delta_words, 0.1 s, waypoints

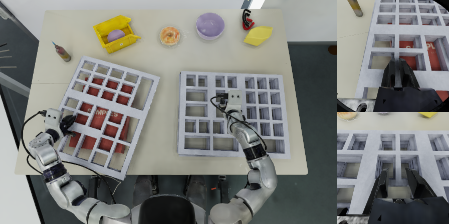R 232 810 272, 1 63 78, 100 0 -2, 34. L -382 793 192, 25 64 72, 95 -3 -30, 8. Camera 880, -1 97 26, 100 1 0

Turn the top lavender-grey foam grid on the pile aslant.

R right 0 tipaway 0 open 1 L left 6 up 8 tipaway 2 close 8
